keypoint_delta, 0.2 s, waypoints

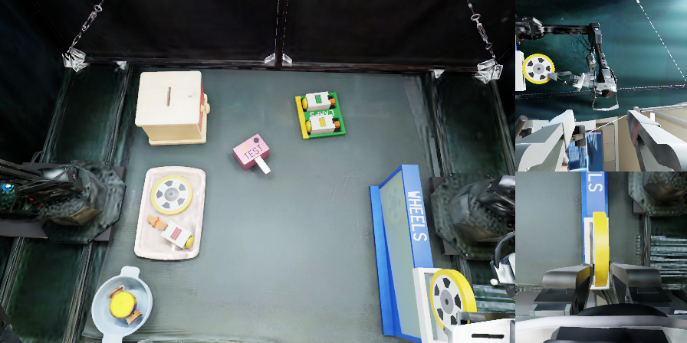R 305 525 -28, 7 94 33, 100 -5 -5, 14. L -117 463 -67, 94 -26 24, -26 -96 -2, 46. Camera 784, -1 93 36, 100 1 0

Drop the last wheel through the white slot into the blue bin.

R496512499517499501489500502 L500502500502505499499496500
